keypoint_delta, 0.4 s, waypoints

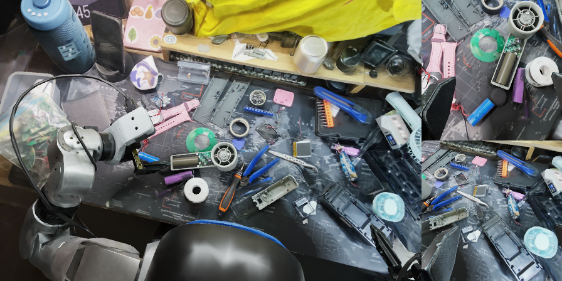R 311 534 3, -17 57 80, 98 6 17, 82. L -107 606 156, 66 72 20, 41 -12 -91, 82. Camera 737, 0 96 26, 100 0 0

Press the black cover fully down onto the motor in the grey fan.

L562525510417548442480534460
